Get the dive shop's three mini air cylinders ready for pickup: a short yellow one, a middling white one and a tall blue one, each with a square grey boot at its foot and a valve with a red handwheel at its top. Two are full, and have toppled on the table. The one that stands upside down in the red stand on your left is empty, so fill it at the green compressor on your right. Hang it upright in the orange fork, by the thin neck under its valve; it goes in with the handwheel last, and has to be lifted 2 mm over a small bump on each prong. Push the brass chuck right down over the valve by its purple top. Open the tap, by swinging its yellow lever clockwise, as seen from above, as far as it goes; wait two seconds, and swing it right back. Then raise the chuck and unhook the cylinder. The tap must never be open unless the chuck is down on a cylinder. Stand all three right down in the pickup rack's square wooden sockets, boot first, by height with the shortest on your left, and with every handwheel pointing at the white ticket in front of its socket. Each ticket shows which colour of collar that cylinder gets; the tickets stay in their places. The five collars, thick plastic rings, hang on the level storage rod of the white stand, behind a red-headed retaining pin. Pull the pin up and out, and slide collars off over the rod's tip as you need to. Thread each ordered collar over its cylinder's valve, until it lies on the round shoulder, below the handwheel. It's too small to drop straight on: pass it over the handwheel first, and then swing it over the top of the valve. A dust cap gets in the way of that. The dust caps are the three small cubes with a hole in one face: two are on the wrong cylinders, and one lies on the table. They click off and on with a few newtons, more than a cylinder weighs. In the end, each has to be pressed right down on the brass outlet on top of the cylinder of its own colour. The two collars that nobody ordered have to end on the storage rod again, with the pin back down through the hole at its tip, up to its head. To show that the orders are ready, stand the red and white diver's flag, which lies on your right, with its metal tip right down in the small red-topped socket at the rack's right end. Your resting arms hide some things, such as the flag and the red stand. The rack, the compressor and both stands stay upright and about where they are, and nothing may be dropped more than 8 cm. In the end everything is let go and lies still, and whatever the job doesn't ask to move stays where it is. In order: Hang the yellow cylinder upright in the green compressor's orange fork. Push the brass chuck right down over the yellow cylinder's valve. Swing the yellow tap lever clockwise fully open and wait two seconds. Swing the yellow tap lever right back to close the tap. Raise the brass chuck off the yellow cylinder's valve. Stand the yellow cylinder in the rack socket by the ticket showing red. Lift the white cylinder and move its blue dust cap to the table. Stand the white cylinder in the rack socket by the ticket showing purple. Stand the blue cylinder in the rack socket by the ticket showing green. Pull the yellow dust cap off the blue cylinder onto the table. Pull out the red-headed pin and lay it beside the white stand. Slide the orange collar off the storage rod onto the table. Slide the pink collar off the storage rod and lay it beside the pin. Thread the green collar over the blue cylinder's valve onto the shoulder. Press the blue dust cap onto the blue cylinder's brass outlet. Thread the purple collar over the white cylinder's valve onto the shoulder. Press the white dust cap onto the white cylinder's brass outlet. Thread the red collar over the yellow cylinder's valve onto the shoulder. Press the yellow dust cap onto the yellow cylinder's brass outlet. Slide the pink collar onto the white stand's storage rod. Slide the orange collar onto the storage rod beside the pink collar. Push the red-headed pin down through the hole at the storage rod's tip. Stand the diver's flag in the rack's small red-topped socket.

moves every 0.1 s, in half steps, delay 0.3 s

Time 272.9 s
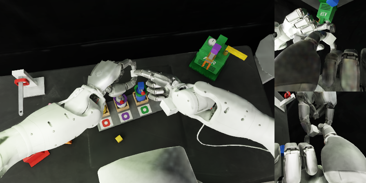C571 R500696333402496517499404471037e613675267 L496695334569564533487467593020e411637251

R515500497e513478497
R516498500
R515498497
R513496497
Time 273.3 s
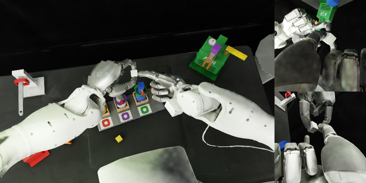C571 R504696333402496517499404471037e616672265 L496695334569564533487467593020e411637251

R513496499
R511496498
R513490497
R515484497
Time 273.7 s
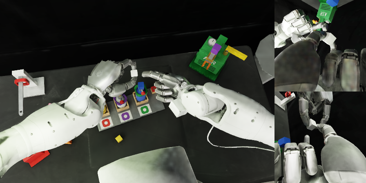C571 R506696332402496517499404470037e618670264 L496695334569564533487467593020e411637251

R517482498
R517482498e513474495
R511490498e509480498
R504496501
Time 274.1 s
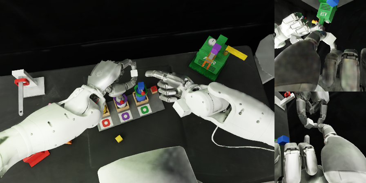C571 R509693332402496517499404471037e620668262 L496695334569564533487467593020e411637251

hold
hold
hold
L468546487483486494490e484520488
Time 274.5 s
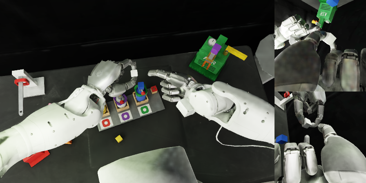C571 R511692332402496517499404471037e622666262 L496695334569564533487467593020e410639250

L415632450448462486490e455556461
L407648432441458487490e453560453
L453574461471478493490e477528474
L492514492494496499490
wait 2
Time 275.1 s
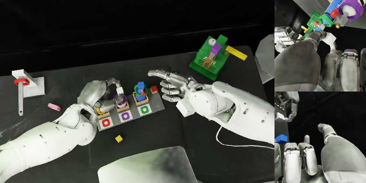C571 R511692332402496517499404471037e622666262 L482718325567569528464498593020e404646245

hold
L502504500
L500508500
L500510500502500502490
L500508500
L502508500
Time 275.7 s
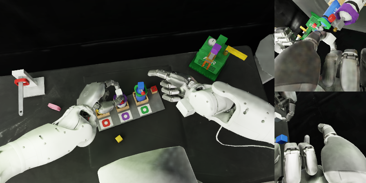C571 R511692332402496517499404471037e622666262 L482719325567569527464498593020e404647245

L500508500
L500506500
L500506500
L502506500
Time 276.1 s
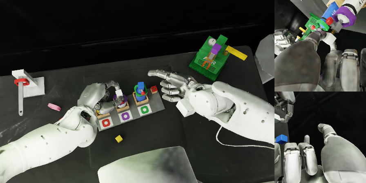C571 R511692332402496517499404471037e622666262 L482720325566569528464497593020e405647245

L500506500
hold
L500504500
L500508500
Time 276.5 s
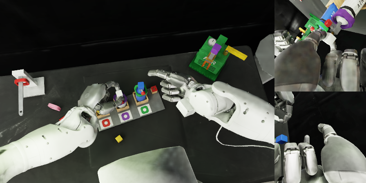C571 R511692332402496517499404471037e622666262 L482722325566569528464497593020e405648246

L500508500
L500508500
L500506500
hold
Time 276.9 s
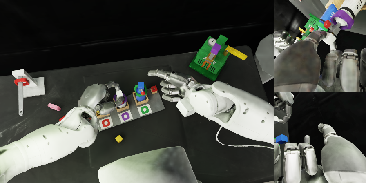C571 R511692332402496517499404471037e622666262 L482723325566569528464497593020e405649246

hold
hold
hold
L500502500500500500524
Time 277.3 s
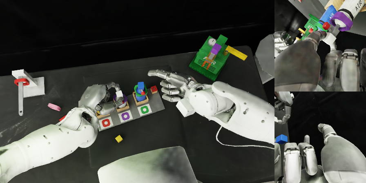C571 R511692332402496517499404471037e622666262 L482723325566569528464497593020e406649246

L500502500500500502524
L500502500498500502519
hold
hold
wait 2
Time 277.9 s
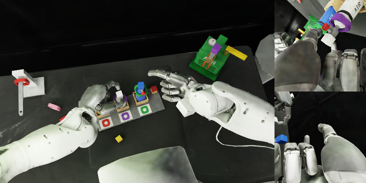C571 R511692332402496517499404471038e622666262 L482724325566570527464497593039e406649246

L496490499
L493480496
L489476495
L489476495
L490476498499496496500
L492476498497494493500
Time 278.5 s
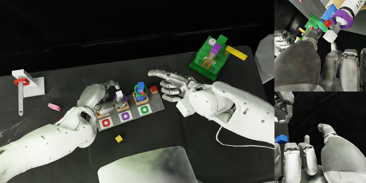C571 R511692332402496517499404471038e622666262 L481720324566570527464497593039e404647245

L494474499493488486508
L498474500488484479508
L498474500487482477509
L498474500487480477506
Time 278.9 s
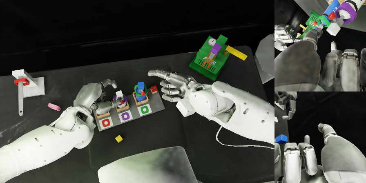C571 R511692332402496517499404471038e622666262 L480715324569566529460502591043e402646241

L498476500487480477509
L500476500489482477507
L498474500489482477509
L498474500487480477506
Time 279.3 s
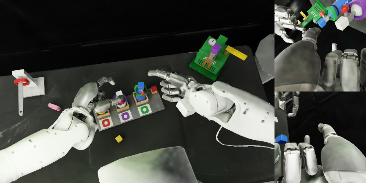C571 R511692332402496517499404471038e622666262 L480709324576556533449519584054e399647238

L498476502487480477509
L500476500489482477507
L500486500493490486500
hold
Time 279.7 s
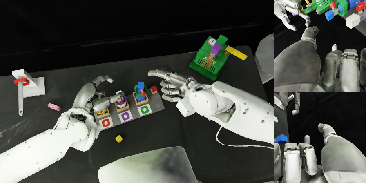C571 R511692332402496517499404471038e622666262 L479703324579546540442536574064e398648236

hold
hold
hold
Le500500500
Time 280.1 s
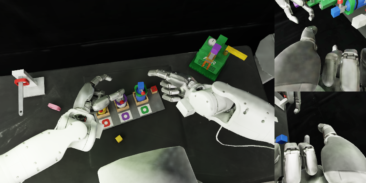C571 R511692332402496517499404471038e622666262 L480702324580542542442541570067e397649235

L498502502498498498500e500500500
L493502505497496495500e500502498
L490502508495494493500e498502498
L488502510492492488500e498504498
L485502511491490486500e498504498
L482502514491488484500e498504498
L480502516490486481500e498506498
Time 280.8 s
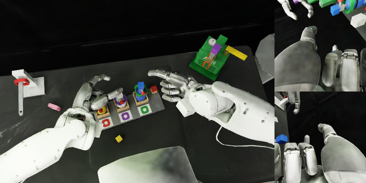C571 R511692332402496517499404471038e622666262 L478702325581539544441548565067e397650234

L476502517488484479500e499506496
L473502521487484477500e497506495
L468502522487482475500e497508495
L464502523488478473500e497508495
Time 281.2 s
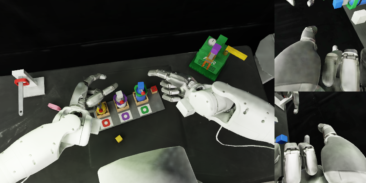C571 R511692332402496517499404471038e622666262 L473703329581532550443561554067e397651234

L462502524488476473500e497508495
L460502524488476471500e497508495
L454502524487474468500e497508493
L449504525487470466500e497508493
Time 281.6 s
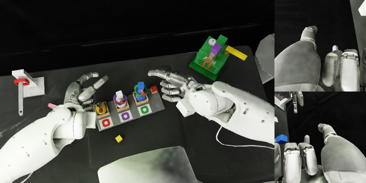C571 R511692332402496517499404471038e622666262 L466703333577521560449577539067e397653233

L445504525489468467500e497510493
L441504524489468467500e497508493
L436506522489466465500e497508493
L432508520489466465500e498508491
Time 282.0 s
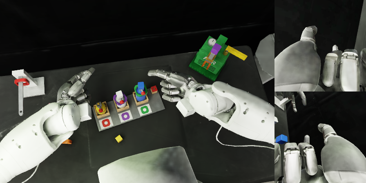C571 R511692332402496517499404471038e622666262 L455704339566509574464591521067e396654231

L431510517489464465500e498510491
L429512515489462465500e497510493
L426516512489462467500e497508493
L424518508491462467500e497508493
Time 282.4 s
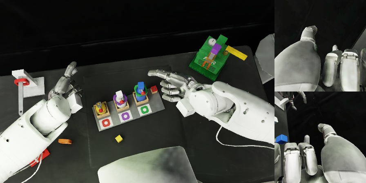C571 R511692332402496517499404471038e622666262 L439706344542500591490599505067e395656229

L426520502491462467500e498508491
L427522498491462469500e498508491
L427522496491462469500e497506493
L430524490491462469500e497506493
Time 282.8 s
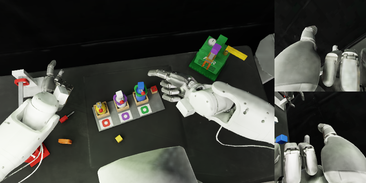C571 R511692332402496517499404471038e622666262 L425710345518500598512599498067e395658228

L435526487490462471500e497506493
L440528484490464471500e497506493
L445526481490466473500e498506491
L447526480489468475500e498506491
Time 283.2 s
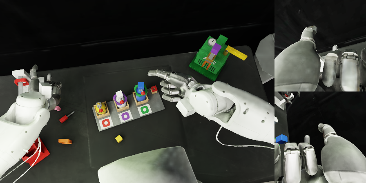C571 R511692332402496517499404471038e622666262 L408716343487508599538592498067e395659226

L453526479491472475500e497504493
L460524479493474478500e497504493
L464522480492474480500e499504494
L470522479492476482500e499504496
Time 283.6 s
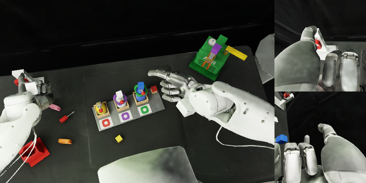C571 R511692332402496517499404471038e622666262 L399721339469518593554584502067e394661225

L474518480493480484500e499502496
L477516483493484486500e499502496
L483514486494486488500e500502498
L488510489496488491500e500502498
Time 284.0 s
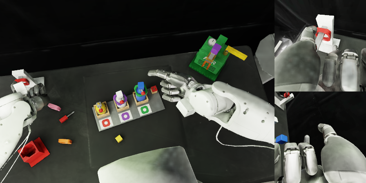C571 R511692332402496517499404471038e622666262 L392725335456528585565576508067e394661224

L492506492497492493500e500502498
L495504495e500500498
L497502497e500500500
hold
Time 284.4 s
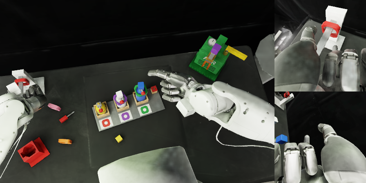C571 R511692332402496517499404471038e622666262 L389727332452534581569571511067e394662223

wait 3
L500500510
L498500520
L501500525500500498500
L499498524
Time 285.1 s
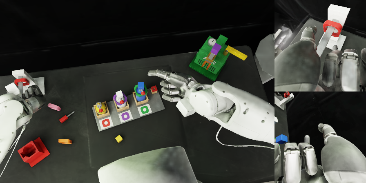C571 R511692332402496517499404471038e622666262 L388728332451535580569571512067e394662224

L499498524
L499500524
L500500520
L501498515
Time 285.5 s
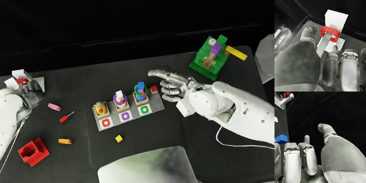C571 R511692332402496517499404471038e622666262 L388727338451535580570571512067e396663228

L500498508500500500460
L502500502500500500460
L502500500500500500460
L502500500500500500460
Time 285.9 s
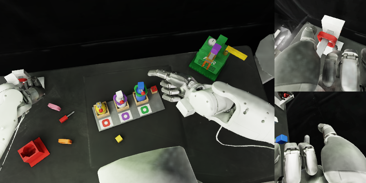C571 R511692332402496517499404471038e622666262 L387727341451535580570571512051e397663230

L500500500500500500460
L501492494
L502484490
L500488482
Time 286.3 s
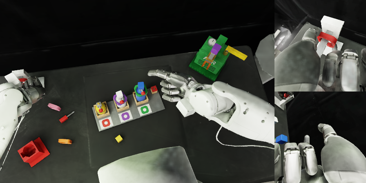C571 R511692332402496517499404471038e622666262 L388727341451535580570571512051e397663230

L501496476
L500500473
L502500474
L502500474e490484481
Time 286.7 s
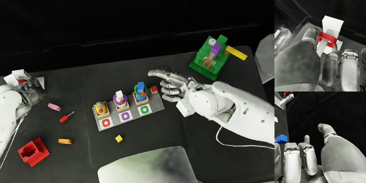C571 R511692332402496517499404471038e622666262 L388725337452535580570570512051e395662227

L502500474e490484481
L501498476
L502500474
L502500472
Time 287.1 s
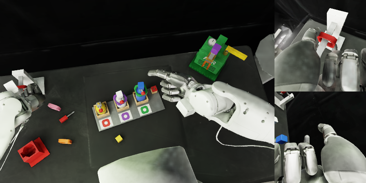C571 R511692332402496517499404471038e622666262 L389725332452535580570570512051e393660222

L502502472
L502502474
L502500474
L502500474
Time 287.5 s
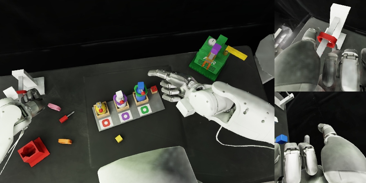C571 R511692332402496517499404471038e622666262 L390725326452535580570570512051e392658218

L502500474
L502500474
L502500474
L502502474
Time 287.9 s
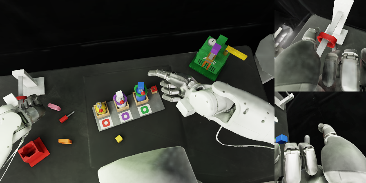C571 R511692332402496517499404471038e622666262 L391725321452535580570570512051e390657213

L502502474
L502500474
L504500474
L504500474
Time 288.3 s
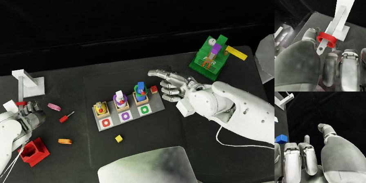C571 R511692332402496517499404471038e622666262 L392725315451535580570570512051e389656209

L502500474
L502500474
L504500474
L502500484
